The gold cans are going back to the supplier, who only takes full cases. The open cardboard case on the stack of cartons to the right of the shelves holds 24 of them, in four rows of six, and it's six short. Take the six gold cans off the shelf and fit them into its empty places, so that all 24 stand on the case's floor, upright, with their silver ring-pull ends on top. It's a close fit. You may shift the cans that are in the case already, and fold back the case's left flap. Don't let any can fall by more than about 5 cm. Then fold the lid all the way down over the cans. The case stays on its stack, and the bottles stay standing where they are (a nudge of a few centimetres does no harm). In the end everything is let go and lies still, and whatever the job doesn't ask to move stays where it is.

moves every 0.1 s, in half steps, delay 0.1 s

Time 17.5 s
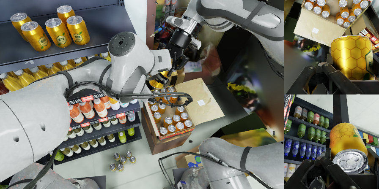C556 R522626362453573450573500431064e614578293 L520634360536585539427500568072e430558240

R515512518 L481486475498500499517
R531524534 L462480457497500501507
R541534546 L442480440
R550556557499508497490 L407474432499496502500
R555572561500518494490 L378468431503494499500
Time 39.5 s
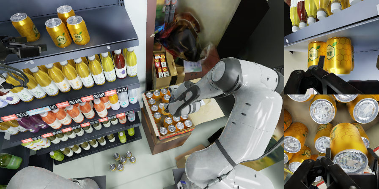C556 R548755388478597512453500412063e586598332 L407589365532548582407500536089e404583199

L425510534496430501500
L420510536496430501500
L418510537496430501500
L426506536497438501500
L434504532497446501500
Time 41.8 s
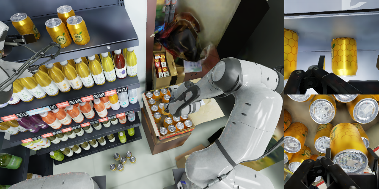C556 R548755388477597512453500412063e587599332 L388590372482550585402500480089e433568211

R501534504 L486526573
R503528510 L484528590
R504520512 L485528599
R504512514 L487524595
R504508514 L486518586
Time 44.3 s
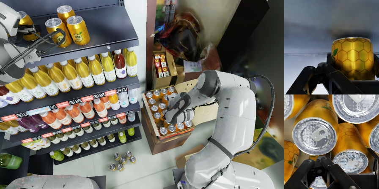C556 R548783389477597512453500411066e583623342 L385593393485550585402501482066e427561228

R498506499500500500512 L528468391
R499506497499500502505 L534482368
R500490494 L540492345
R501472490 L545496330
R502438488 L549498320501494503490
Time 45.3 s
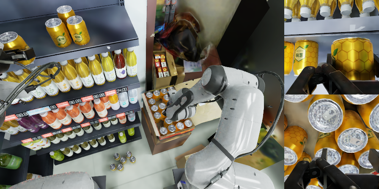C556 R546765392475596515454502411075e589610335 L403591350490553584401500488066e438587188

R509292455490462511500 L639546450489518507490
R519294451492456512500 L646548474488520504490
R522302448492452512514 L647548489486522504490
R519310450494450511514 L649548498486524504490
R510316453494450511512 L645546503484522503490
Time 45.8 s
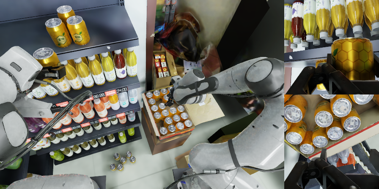C556 R545728391462592505477495403086e607590316 L430600344502560580400495507066e434598180

R505318455494452511500 L644546507484522503490
R503322459494452511500 L642546510484522503490
R507322462494452511500 L643548515482522502490
R510322470496452511500 L644548517482522502490
R512322477496452511500 L645542522482522502490
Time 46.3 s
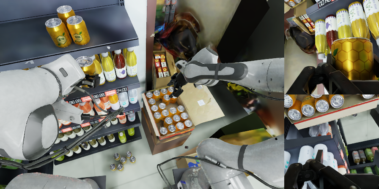C556 R542694387453588490507493400089e617583298 L457610343516568572404494527066e424592184

R511322480496452511500 L647536527484522503490
R508320482495452513500 L648534529484522503490
R506318481497454516500 L652536533484522505490
R506318481497454516500 L653538533484522505490
R502318475497454516500 L653540540484522503490
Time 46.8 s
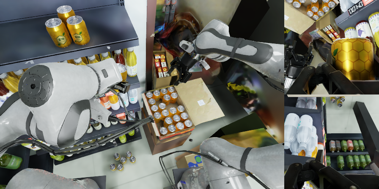C556 R540661385449583475536494407089e618581293 L484619344526576560411494546066e420578198

R500320470495454515500 L654542544482524502490
R484326459495454515500 L649546553482524502490
R472332451495452515500 L646550562484526503490
R463354441496456511500 L627550575486524504490
R459376433497460509500 L608548581486522504490
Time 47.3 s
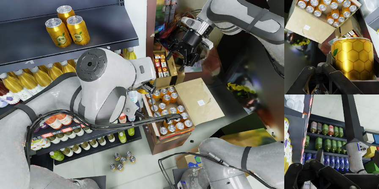C556 R534630377449575459561498421089e617582296 L509628349534582546421498561066e424564220

R466410438497468508500 L584538577490516503490
R475436443499474504500 L565528571494514500490
R494464462499482502500 L541512552496508499490
R510480476498490499500 L524500536
R519488487 L511490523
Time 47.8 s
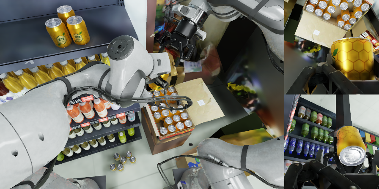C556 R525619369451572451572502431089e615582298 L520636358536586537427500568066e431558238

R522490491 L506486515
R522492493 L502486511
R520492492 L499490508
R516494495 L498496506
R511496498 L499500504
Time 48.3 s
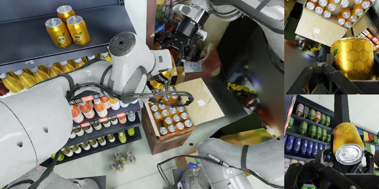C556 R527618368452571449573501432089e615582299 L521634359537585538427501568066e432558240

R509498499
R504500499
R504502499
R504504501
R504504501
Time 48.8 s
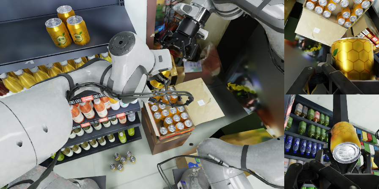C556 R528617368452572449574501432089e615582299 L521634360537585538427501568066e432558240

R502504501
R502504501
R500504500
hold
hold
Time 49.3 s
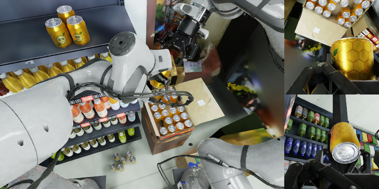C556 R528617368453573450573500432089e615581298 L521634360537585538427501568066e432558240

hold
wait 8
R489510490
R477520480
R470530471
R462534468
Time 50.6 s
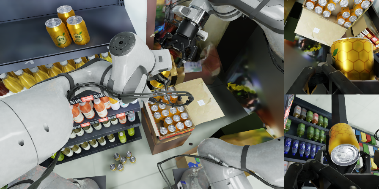C556 R527620366454573449574499433089e615581297 L521634360536585538427501568066e432558240

R465530471
R470524475
R480512485
R485502493
R488494498
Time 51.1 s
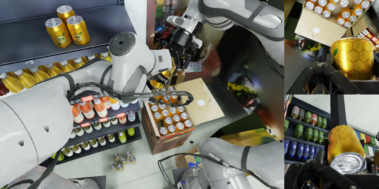C556 R523626361455573448574498433089e616581295 L521634360536585538427501568066e432558240

R489492501
R489490501503502503460
R487490500503502503460
R490492499503502503460
R494494498501502503460
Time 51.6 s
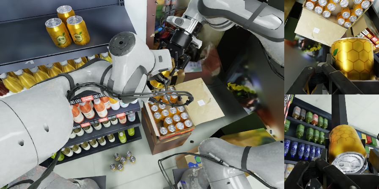C556 R522625362454574450574500433067e616581294 L521634360536585538427501568066e432558240

R498496499499502502460
R498498499499502502460
R496498501499502502460
R496498501499502502460
R496498501
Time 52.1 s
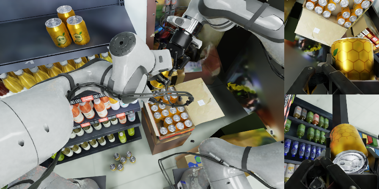C556 R522625361454573450574501432064e617581294 L521634360536585538427500568066e432558240

R496498501
R496498501
R496498501
L496498499500498500523
L497498497500500500523
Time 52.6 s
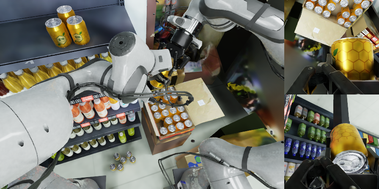C556 R522625362453573450573501432064e617581294 L521634360536585539427500568066e432558239

R506506506 L489492490500500500523
R516510514 L482490479499500502516
R534520531 L468486464499502502507
R550532546 L456486449
R561554563501504496490 L430480438497502501500
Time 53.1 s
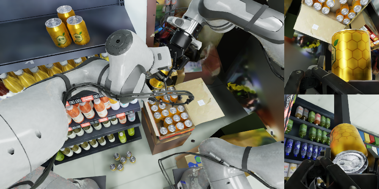C556 R523627363452573451572500430064e618582294 L519629359537583541426500567089e429559235

R564570572501508496490 L411476434500500500500
R560596578503518491490 L387470436503500497500
R558616577503526486490 L369466438508502494500
R555636574504532482490 L357466443511502493500
R553650567503538480490 L349468447511502491500
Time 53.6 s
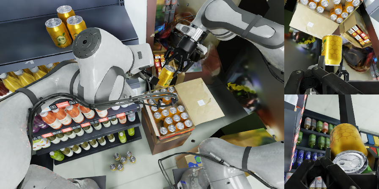C556 R533645377448576460559498420064e620584296 L500619354538579547422499563089e421565219

R555658563501542477490 L350472451511502491500
R558660560502542475490 L351474454513502492500
R560660559501542473490 L352474458513504492500
R560660559501542471490 L355474459513504492500
R560660560502542469490 L357474462513504492500
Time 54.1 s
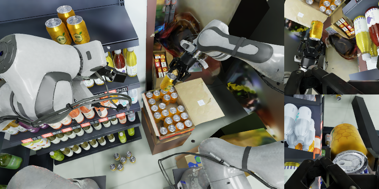C556 R541674389446581477532494405064e622588298 L472608350542570557419501559089e411578201

R559660562502542469490 L358476464515502494500
R562660561503542467490 L362476466515502494500
R562660561501542466490 L363478468515502494500
R560660559501542466490 L365478473515504494500
R559660556501542466490 L366478478515504494500
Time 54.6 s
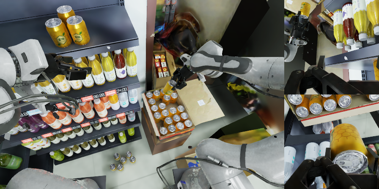C556 R550704400451587493500492400064e619592306 L444597346544559567416501554089e408591189

R552662552502542469490 L368476491513504494500
R549664548501542471490 L368472504513504494500
R540662543501540471490 L378476535510506497500
R535662539501540473490 L386484561504508499500
R527644532500534475490 L420498587499510504500
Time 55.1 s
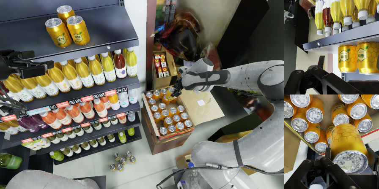C556 R556735406464593507469495405064e612600319 L417589347545547576414502550089e404595187

R523628527501528477490 L447510611496510507500
R522600522501520479490 L472518613495510509500
R523578520501516479490 L485522607494510511500
R525546519501508484490 L493522578494508511500
R526522517501500485490 L498520550494508511500
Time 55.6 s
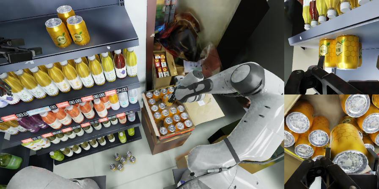C556 R556754408472595512452497412064e604608330 L409588361546547575414503551089e397588197

R526508515502496488490 L500518530497508509500
R527502513502494488490 L502518520497508508500
R527504509500494487490 L506518515497508508500
R523504506500494487490 L506520515497508508500
R520504505499496489490 L506520513498508506500
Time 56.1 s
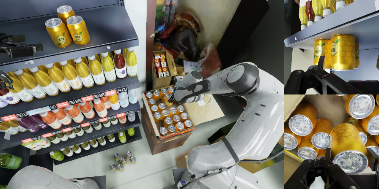C556 R558755409474596513452499412064e602609332 L409588363546549574415501552089e396584201

R512500502499496491490 L505514510497506503500
R506496500498498495490 L504508508
R505494498
R506494494
R506496494 L498498493
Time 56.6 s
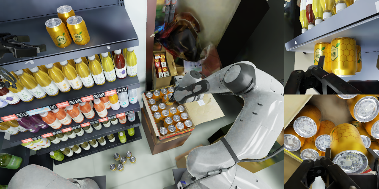C556 R558755410476596513453500412064e600609332 L409590365547550573416500554089e395583203

R504498493 L498500493
R500498494 L499500496
R498500493 L499502496
R498500495 L499500496
R498500495 L499500496
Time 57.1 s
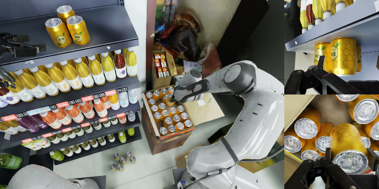C556 R559755410477597512453500412064e600608332 L409590365547550573416500554089e395583203

R498500495 L499500496
R499500496 L499500496
R499498497 L499500496
L501500496
hold
L503502499
L503502499
L503504499
L503504499
L503502499
